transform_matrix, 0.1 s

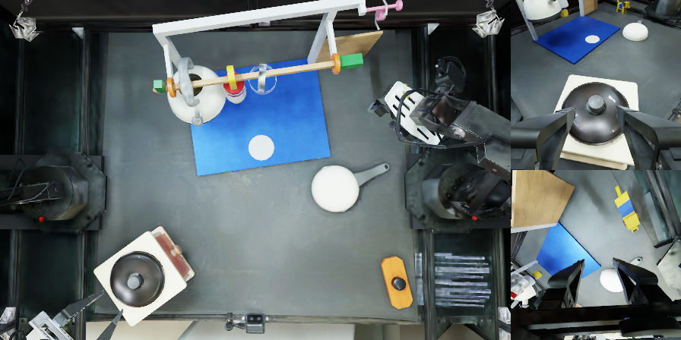R 163 -279 134, 27 24 -93, -56 -75 -35, 53. L -221 285 185, 61 -60 -52, -70 -71 -1, 46. Camera 3 -10 870, 6 1 -100, 0 -100 -1
right matrix: 0.786 -0.558 0.267 0.163 -0.614 -0.752 0.238 -0.279 0.068 -0.351 -0.934 0.134; gripper: 0.053
left matrix: 0.365 -0.700 0.614 -0.221 -0.364 -0.714 -0.598 0.285 0.857 -0.005 -0.515 0.185; gripper: 0.046

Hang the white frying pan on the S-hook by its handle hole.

right matrix: 0.710 -0.660 0.244 0.136 -0.694 -0.716 0.082 -0.276 0.121 -0.227 -0.966 0.104
left matrix: 0.364 -0.700 0.615 -0.221 -0.363 -0.714 -0.598 0.285 0.858 -0.005 -0.514 0.185; gripper: 0.047
